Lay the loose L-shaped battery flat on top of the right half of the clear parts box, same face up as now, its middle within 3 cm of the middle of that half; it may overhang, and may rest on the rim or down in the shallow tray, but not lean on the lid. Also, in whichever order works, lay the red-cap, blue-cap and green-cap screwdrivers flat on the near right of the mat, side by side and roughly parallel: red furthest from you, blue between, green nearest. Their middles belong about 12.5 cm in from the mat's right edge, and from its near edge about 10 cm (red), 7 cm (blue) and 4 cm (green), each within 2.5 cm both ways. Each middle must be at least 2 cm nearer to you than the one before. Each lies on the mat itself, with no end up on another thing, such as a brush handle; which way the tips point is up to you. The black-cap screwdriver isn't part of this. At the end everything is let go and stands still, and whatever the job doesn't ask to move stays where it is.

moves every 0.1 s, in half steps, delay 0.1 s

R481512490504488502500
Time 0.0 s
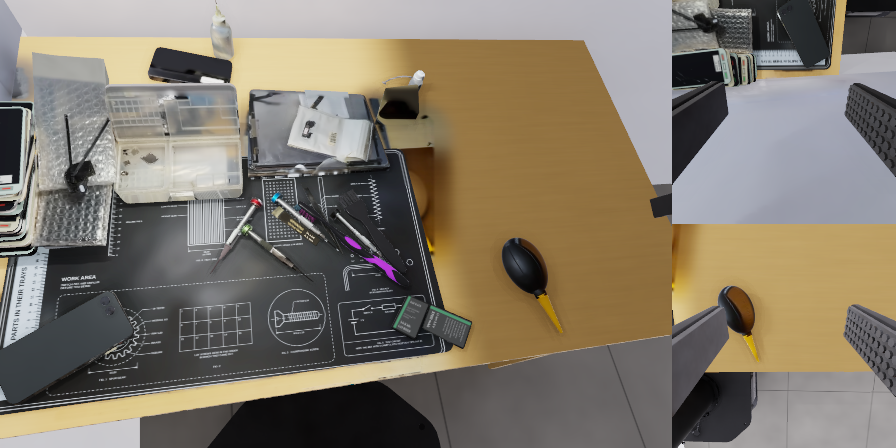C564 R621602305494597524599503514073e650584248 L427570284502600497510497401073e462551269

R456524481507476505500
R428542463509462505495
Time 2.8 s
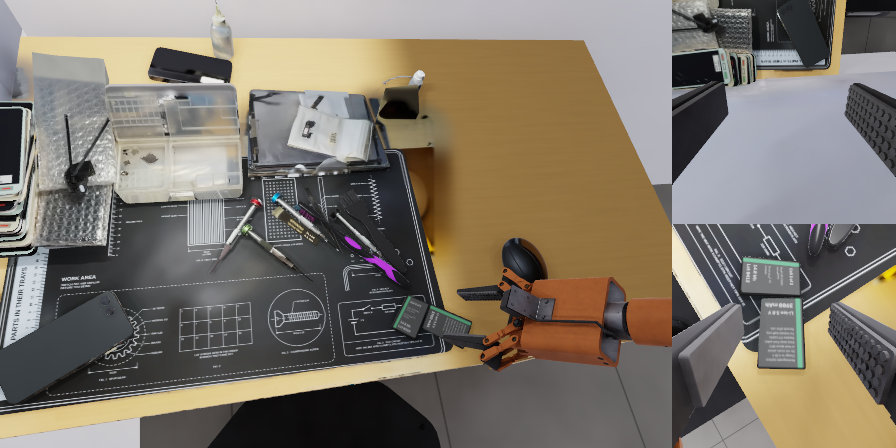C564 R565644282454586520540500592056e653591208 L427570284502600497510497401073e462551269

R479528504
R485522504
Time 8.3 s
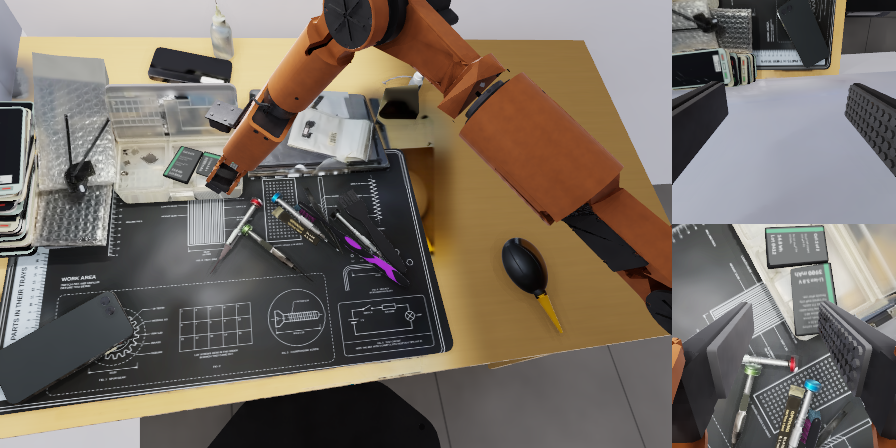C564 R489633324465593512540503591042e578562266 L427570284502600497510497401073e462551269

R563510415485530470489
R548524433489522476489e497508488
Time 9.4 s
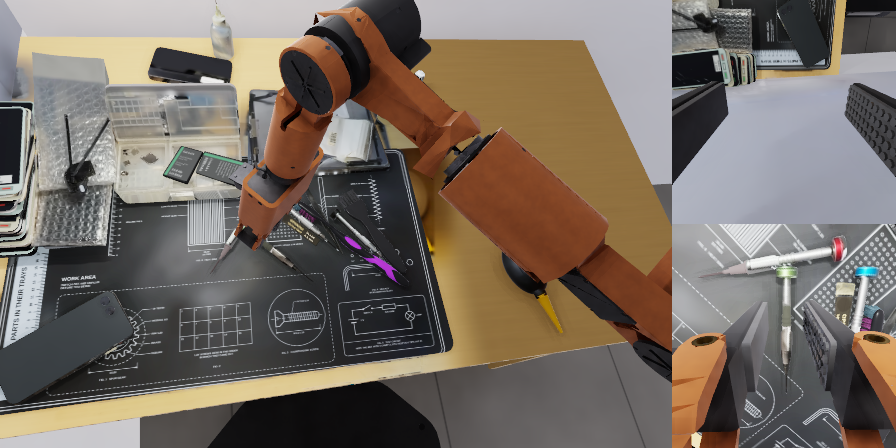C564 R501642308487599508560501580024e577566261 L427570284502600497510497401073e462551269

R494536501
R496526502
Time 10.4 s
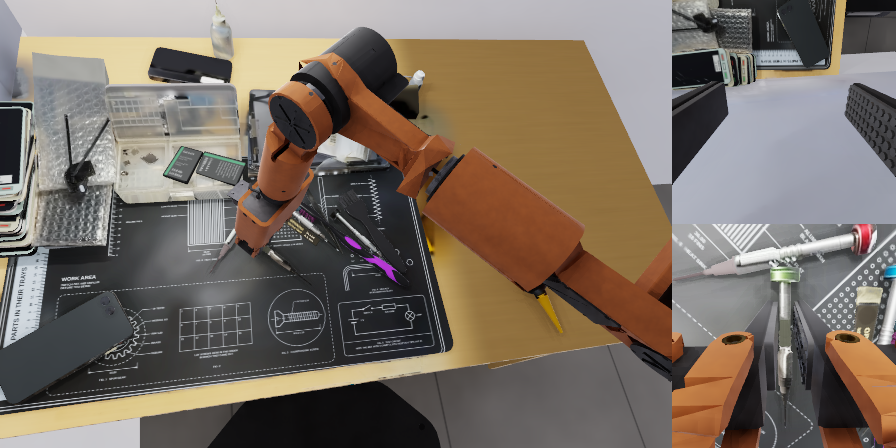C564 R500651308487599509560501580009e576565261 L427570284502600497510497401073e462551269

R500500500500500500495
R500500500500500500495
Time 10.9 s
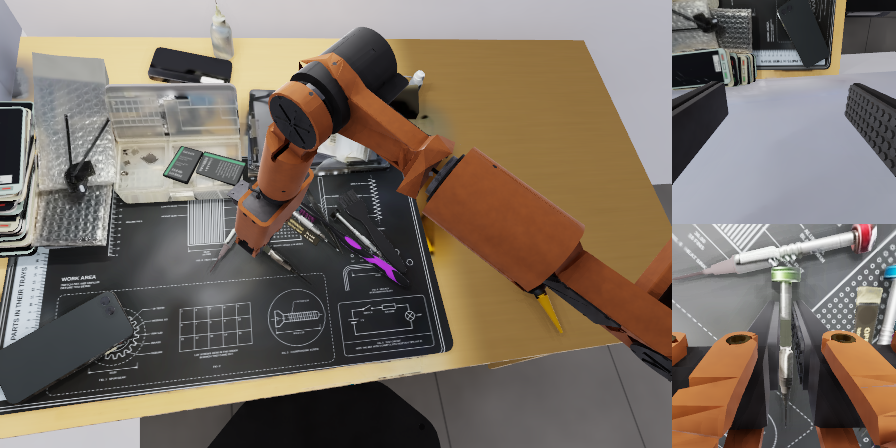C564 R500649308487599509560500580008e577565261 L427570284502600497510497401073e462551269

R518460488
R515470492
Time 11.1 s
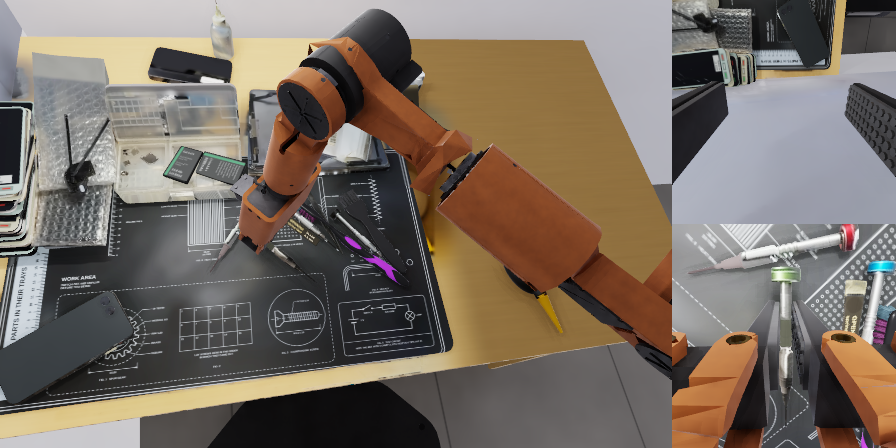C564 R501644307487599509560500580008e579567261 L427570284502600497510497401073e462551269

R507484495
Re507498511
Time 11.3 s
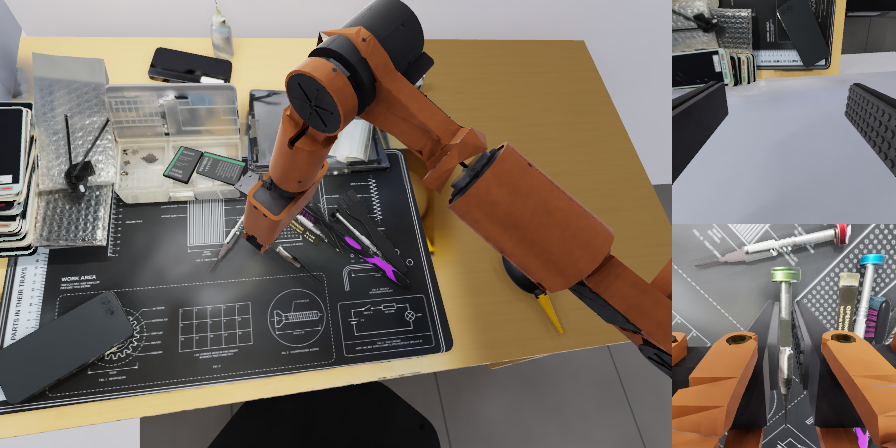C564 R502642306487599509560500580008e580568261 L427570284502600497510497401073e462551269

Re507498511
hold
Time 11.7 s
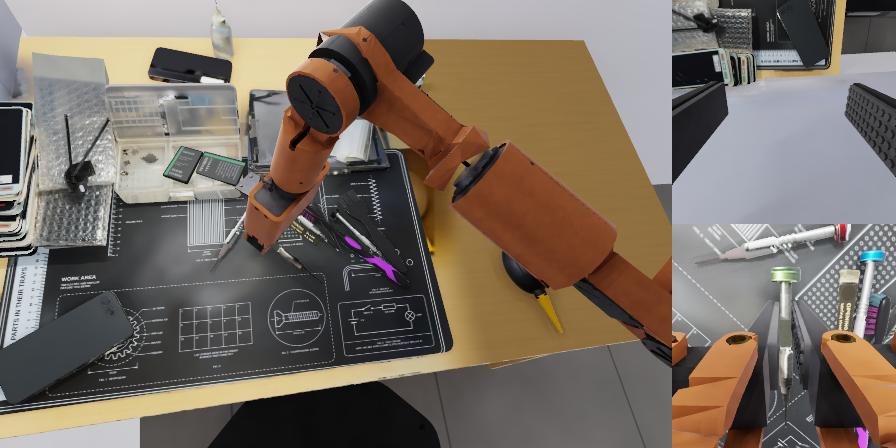C564 R503642306487599509560500580008e581568262 L427570284502600497510497401073e462551269

R509488491500494500500
R517478480500486500500
R538488450500466500500
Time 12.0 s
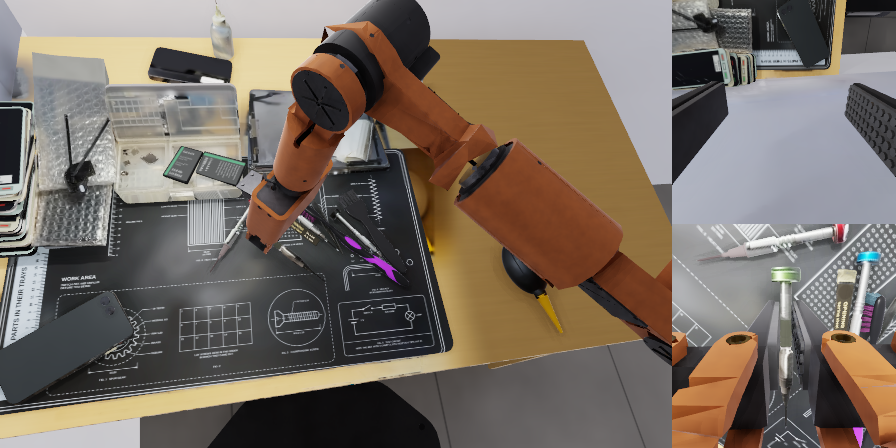C564 R504640305487599509558500582008e583569262 L427570284502600497510497401073e462551269

R558500422500450500500
R569508410500444498500
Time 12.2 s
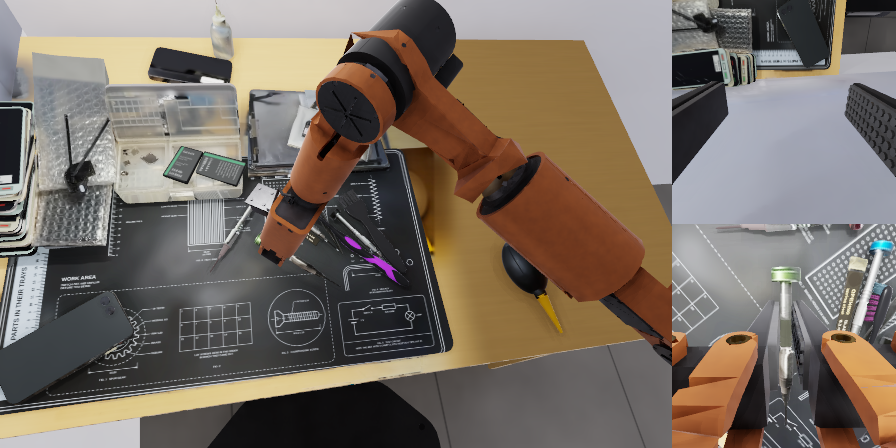C564 R508638299485599507544500590008e588573261 L427570284502600497510497401073e462551269

R572508406500440498500e589538497
R567508411498444500500e583530500
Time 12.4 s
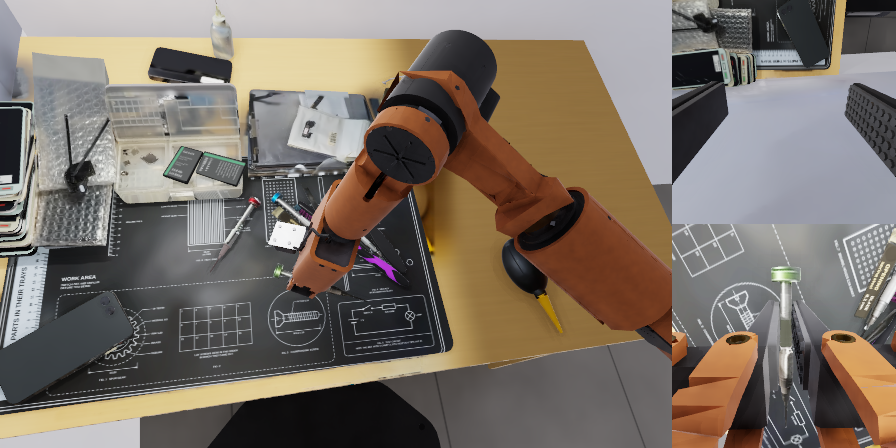C564 R515639289485599504523499597008e597578260 L427570284502600497510497401073e462551269

R564510421498448500500
R545526443500464500500
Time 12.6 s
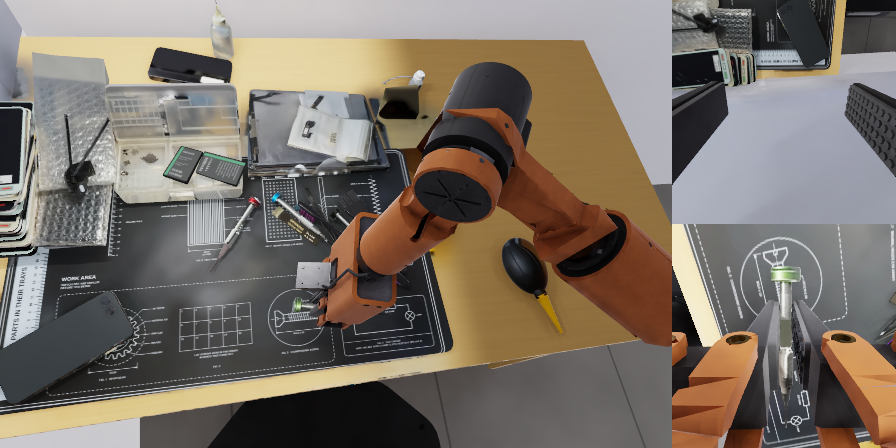C564 R521639281484599501502500600008e605580259 L427570284502600497510497401073e462551269

R529542463500478500500
R514540482500490500500
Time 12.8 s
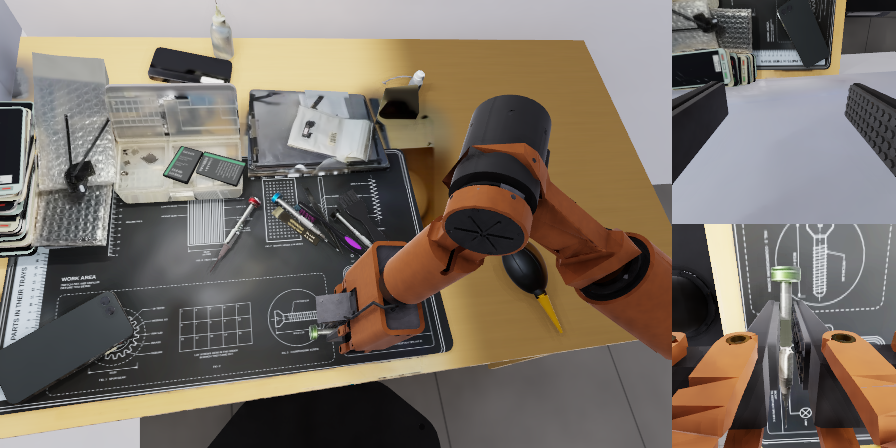C564 R526643275484599499490500600008e610583258 L427570284502600497510497401073e462551269

R505536495
R500526500
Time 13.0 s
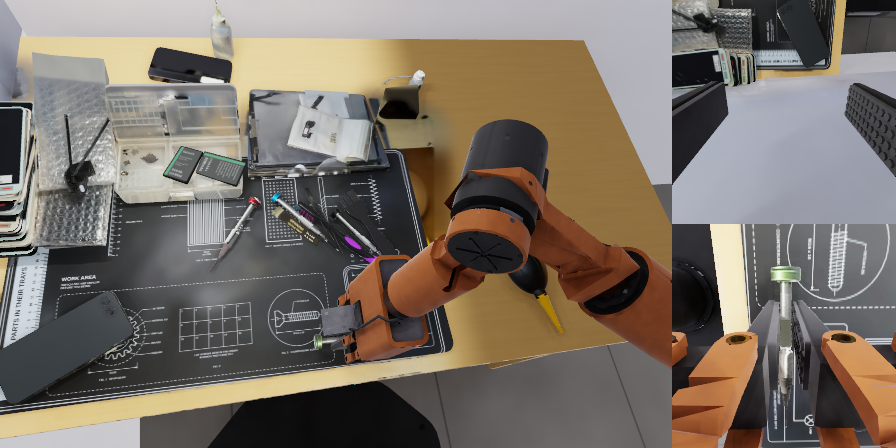C564 R527647274484599498488500599008e612584257 L427570284502600497510497401073e462551269

R500520498e496508479
R500512500500500500515e494508481
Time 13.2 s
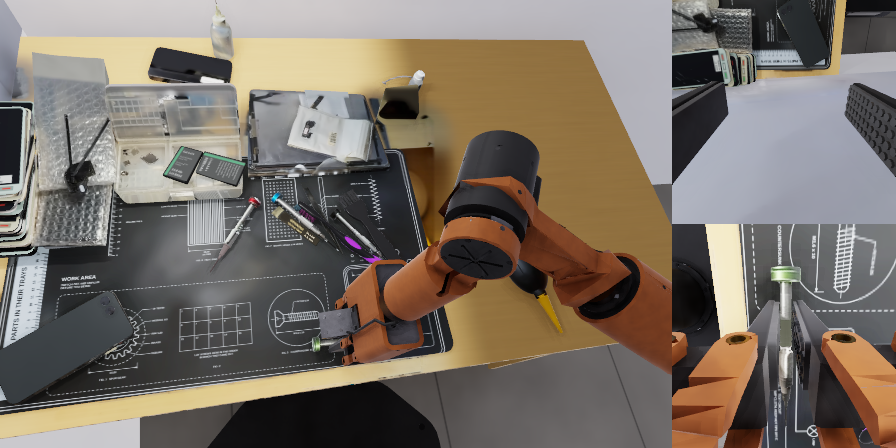C564 R527649273484599498487500599008e612584255 L427570284502600497510497401073e462551269

R500504498498500500515
R500500498500500500512
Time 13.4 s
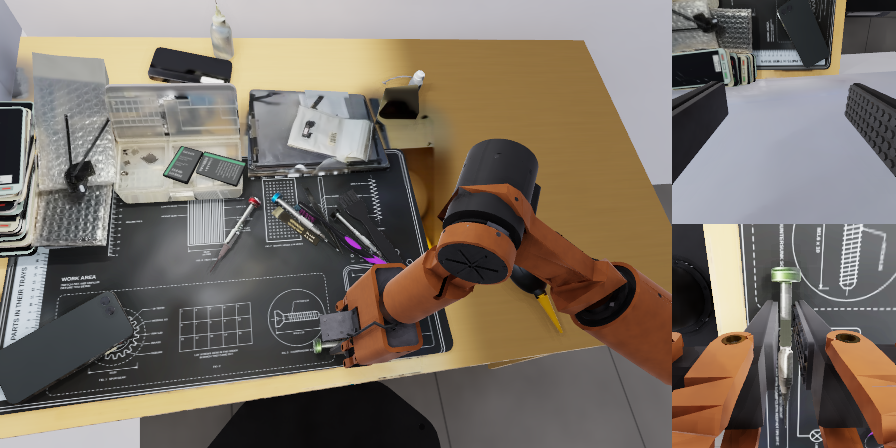C564 R527650273485599498488500599015e612585253 L427570284502600497510497401073e462551269

hold
hold
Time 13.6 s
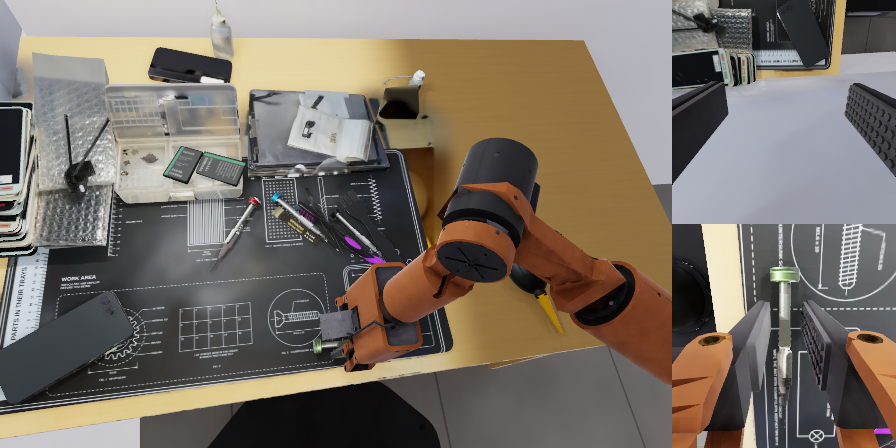C564 R527650273485599498488500599021e612585253 L427570284502600497510497401073e462551269

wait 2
R504478500
R508454501
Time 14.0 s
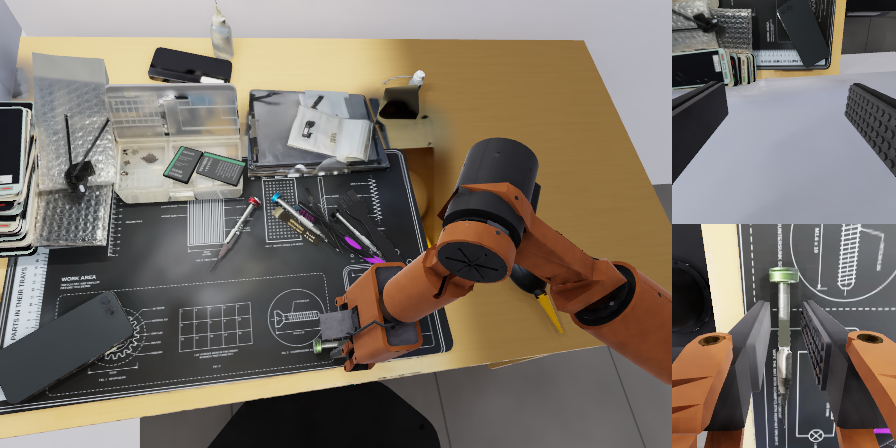C564 R527650273485599498488500599021e612585254 L427570284502600497510497401073e462551269

R493442537500516500500
R479440570502530498500
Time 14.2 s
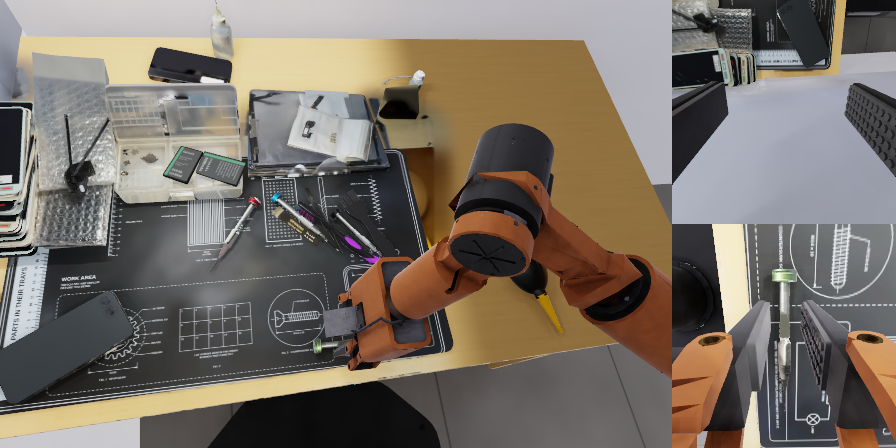C564 R528644274485599498490500600021e611584255 L427570284502600497510497401073e462551269

R464458594502542498500
R455478607502548498500
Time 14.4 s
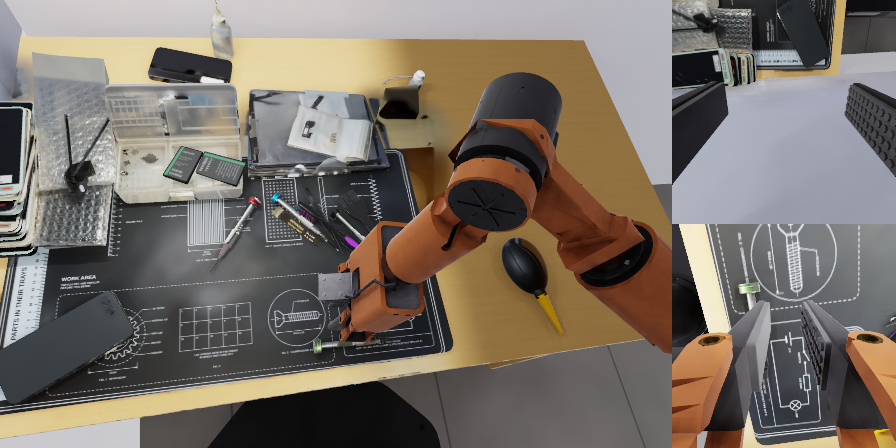C564 R525639283485599501504500600021e606581259 L427570284502600497510497401073e462551269

R450482613504550498500
R450482611504550500500
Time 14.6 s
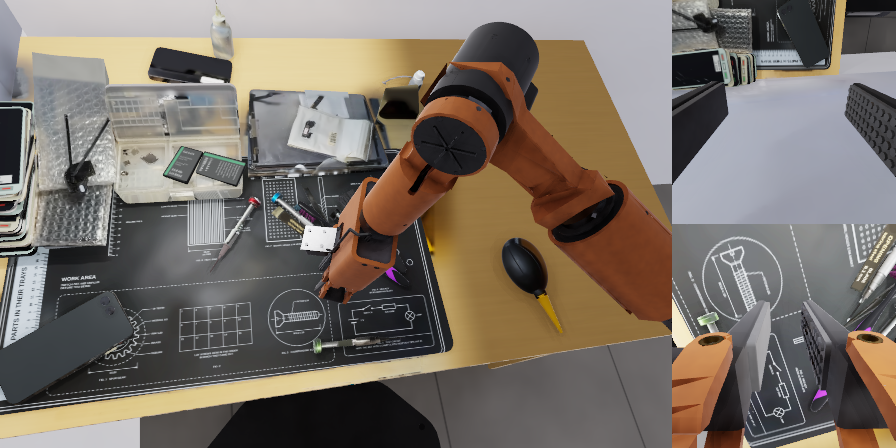C564 R521637294487599504523499597021e600577262 L427570284502600497510497401073e462551269

R453484607504548500500
R455486603502546498500
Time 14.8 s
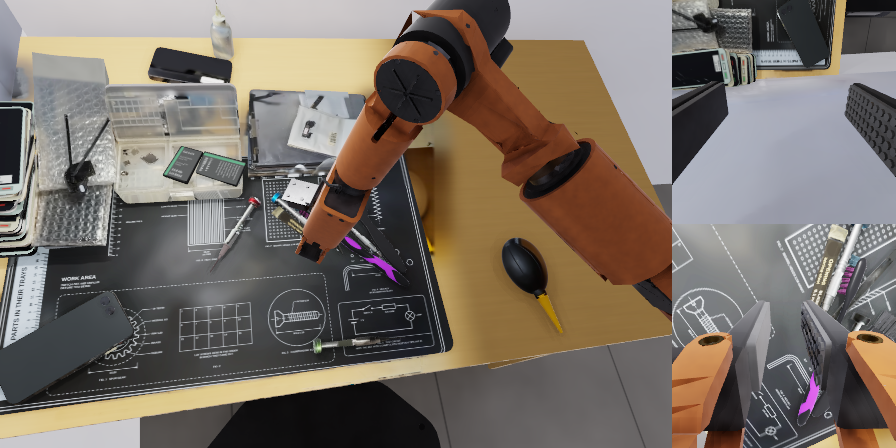C564 R516636306488599508541498591021e592571266 L427570284502600497510497401073e462551269

R462500580502534498500
R469514559502524500500
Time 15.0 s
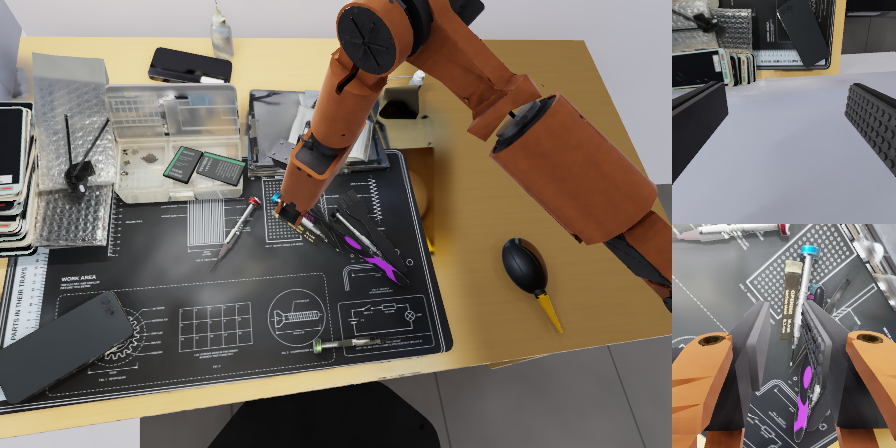C564 R511635316490599510555497583021e585565269 L427570284502600497510497401073e462551269

R482520530502512500500
R493520511
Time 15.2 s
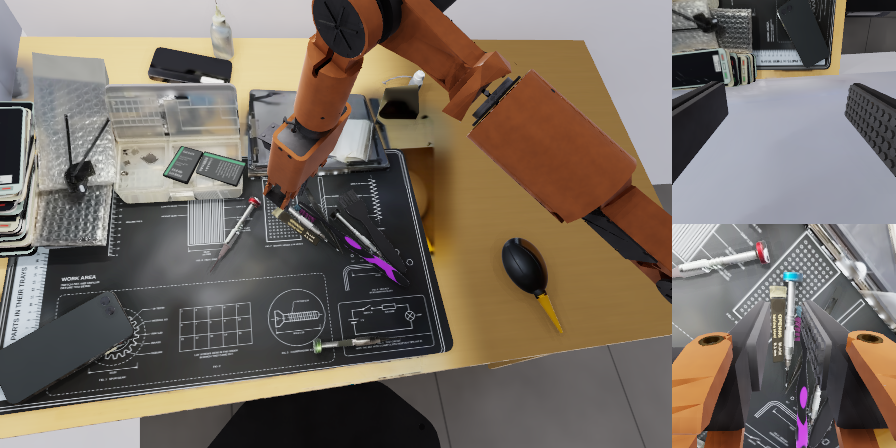C564 R509637321491599512561496579021e581561270 L427570284502600497510497401073e462551269

R498514502
R500504500
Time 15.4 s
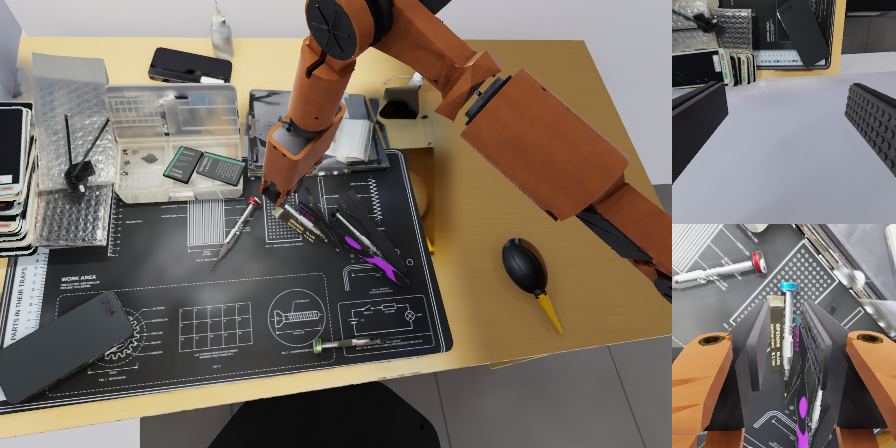C564 R508639322491599512562496579021e580561270 L427570284502600497510497401073e462551269

hold
hold
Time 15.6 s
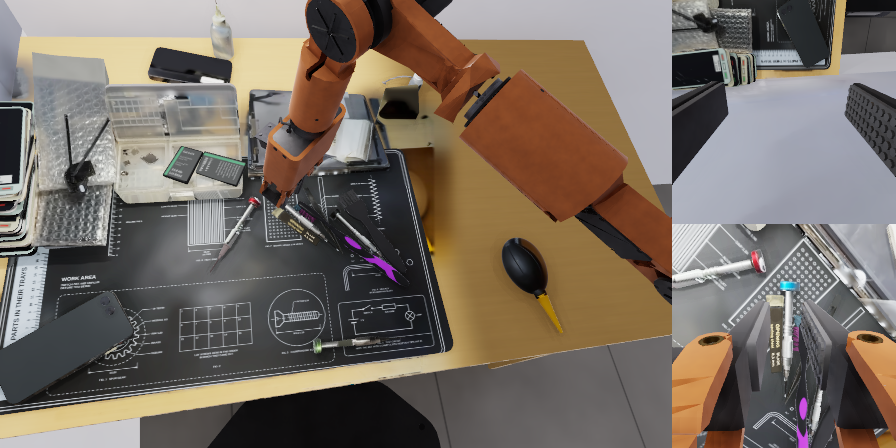C564 R508639322491599512562496579021e580561270 L427570284502600497510497401073e462551269

R500522504500502498500
R501544510502504498500
R501542508
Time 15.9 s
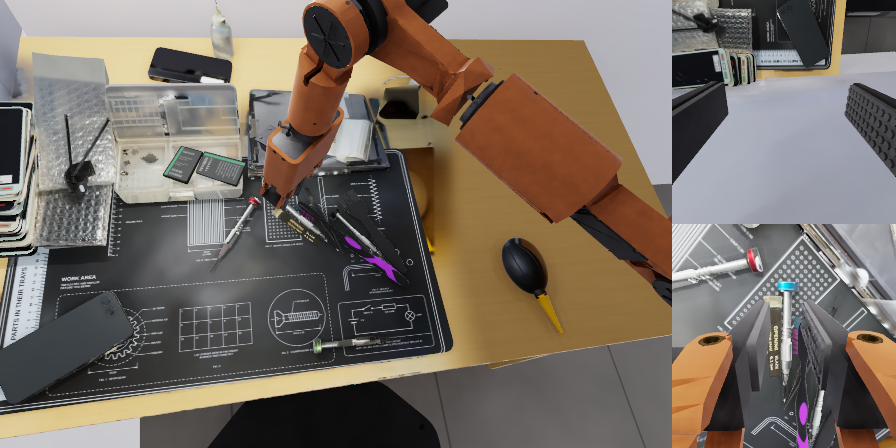C564 R508642323492599513562495578021e580560270 L427570284502600497510497401073e462551269

R499536506
R498528504
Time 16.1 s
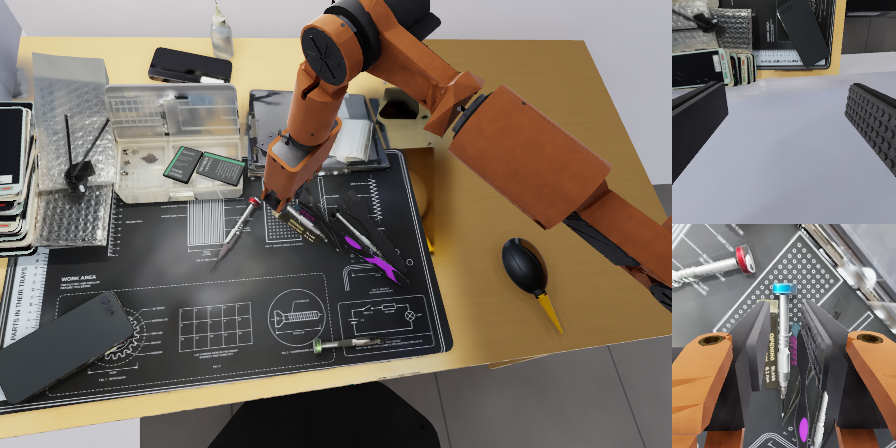C564 R509647324492599513563495577021e579560269 L427570284502600497510497401073e462551269

R498522504
R498512502502500498495
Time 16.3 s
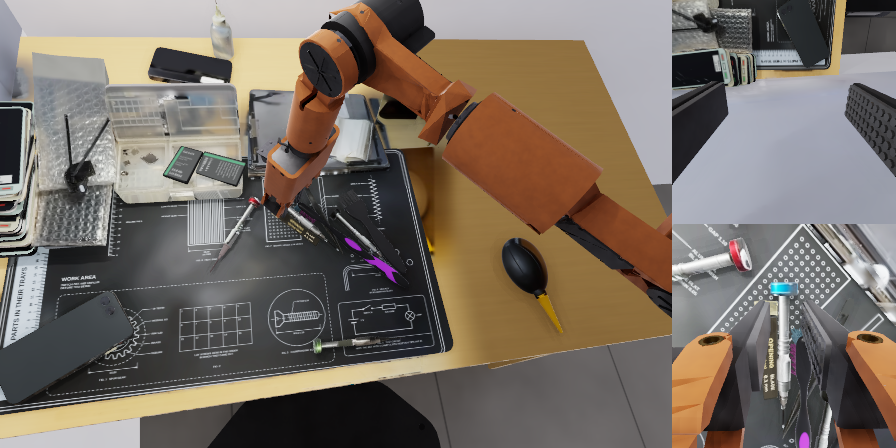C564 R509650324492599513563495578021e578560269 L427570284502600497510497401073e462551269

R500502500502500498495
R498500500500500500495
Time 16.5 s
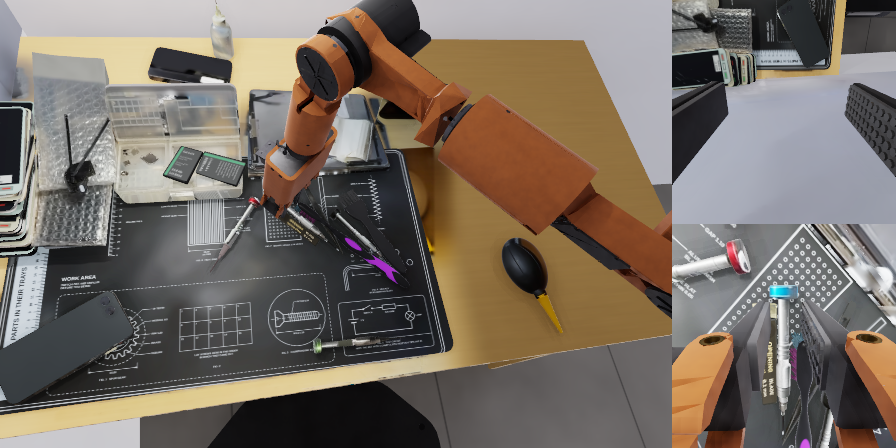C564 R508650324493599514563494578019e577560269 L427570284502600497510497401073e462551269

R500502500500500500492
R500500500500500500495
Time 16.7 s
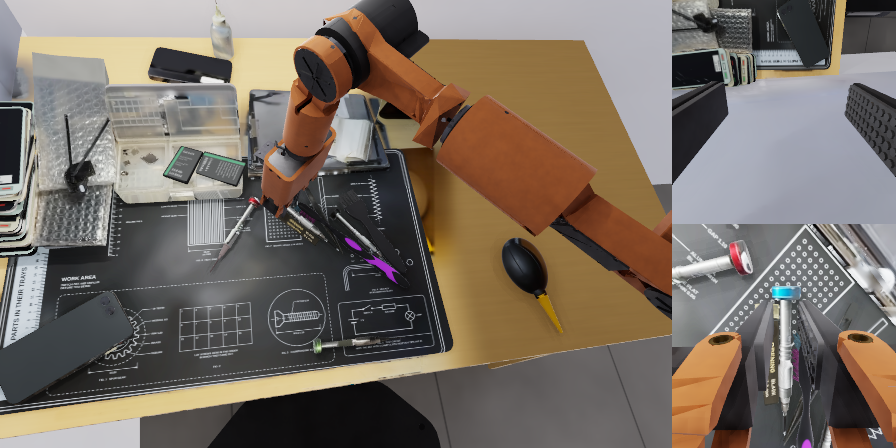C564 R508650324493599514563494578015e577560269 L427570284502600497510497401073e462551269

R500500500500500500494
R500500500500500500495
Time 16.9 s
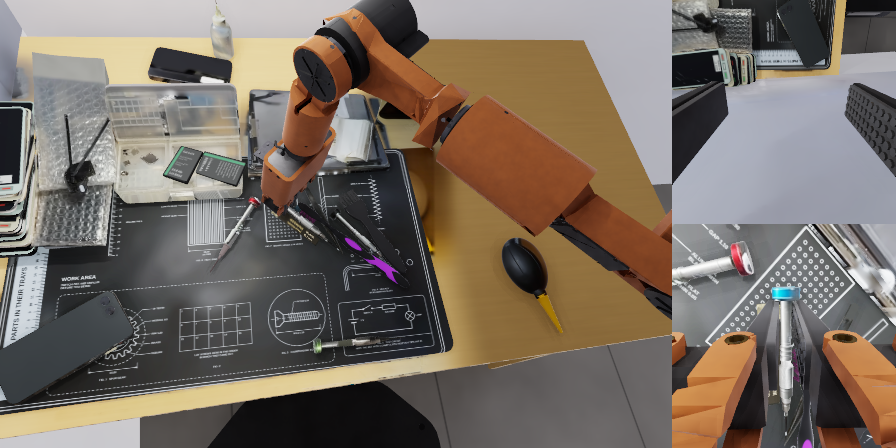C564 R508650324493599514563494578009e577560269 L427570284502600497510497401073e462551269

R500500500500500500495
R500500500500500500495
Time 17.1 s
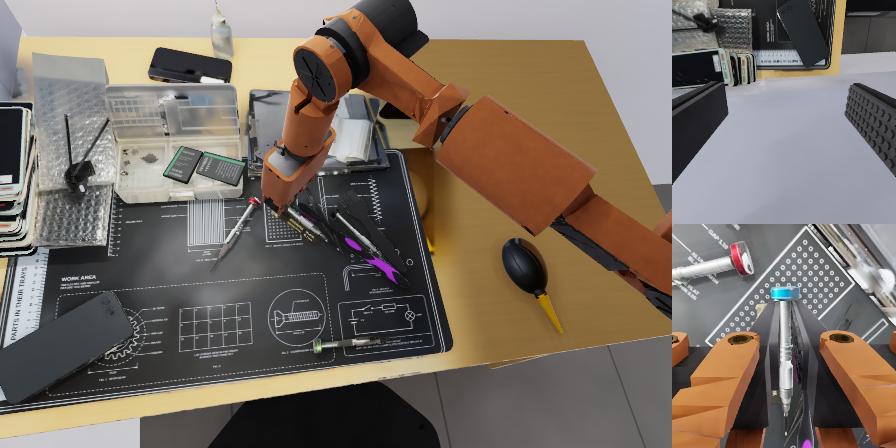C564 R508650324493599514563494578007e577560269 L427570284502600497510497401073e462551269

R500500500500500500495
R500500500500500500495
R500476500500500500505
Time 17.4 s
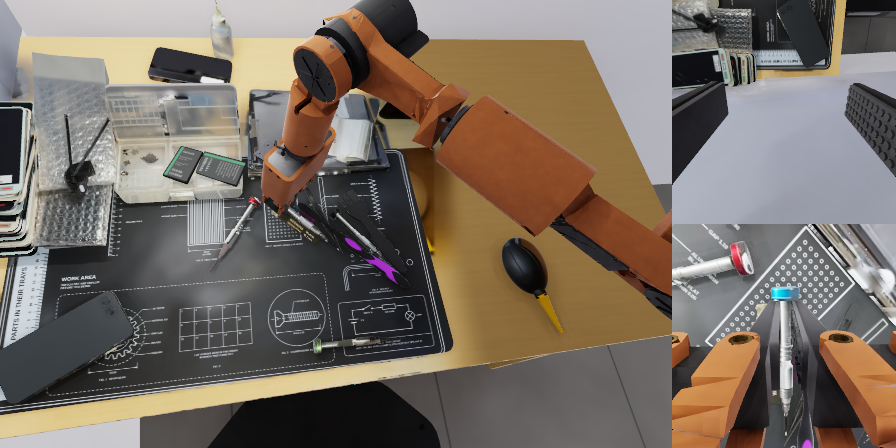C564 R508650324493599514563494578007e577560269 L427570284502600497510497401073e462551269

R502454498
R502458498
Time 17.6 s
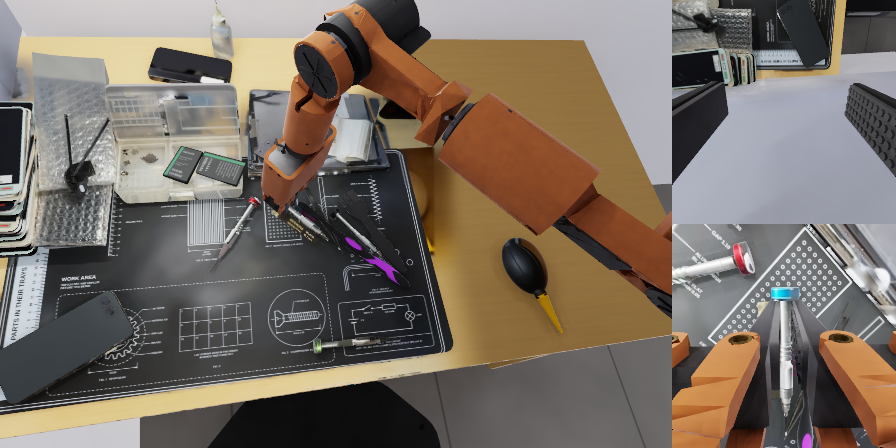C564 R508647324492599514563494578007e578560269 L427570284502600497510497401073e462551269

R504470498
R502484498
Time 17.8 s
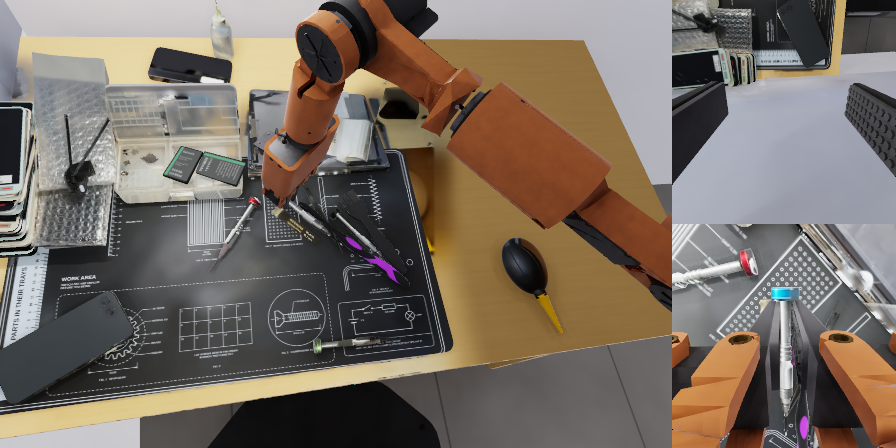C564 R508643324492599514563494578007e579560270 L427570284502600497510497401073e462551269

R500496500
hold
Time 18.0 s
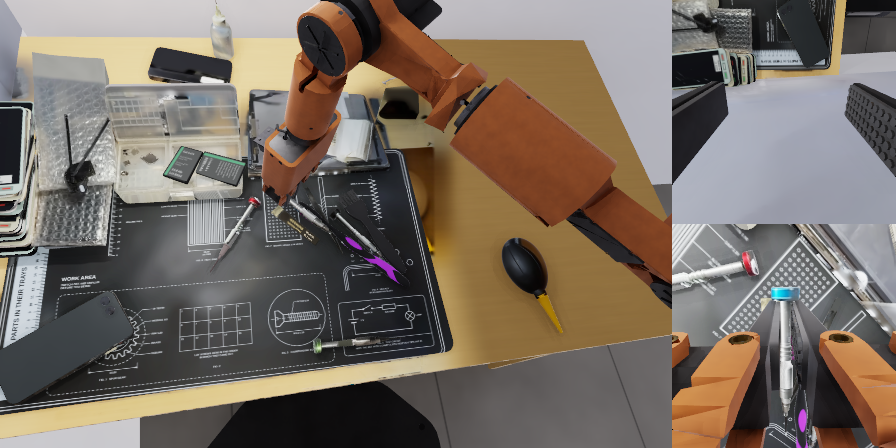C564 R508642323492599514563494578007e579560270 L427570284502600497510497401073e462551269

hold
R506488487500494500500
R509476473500486500500
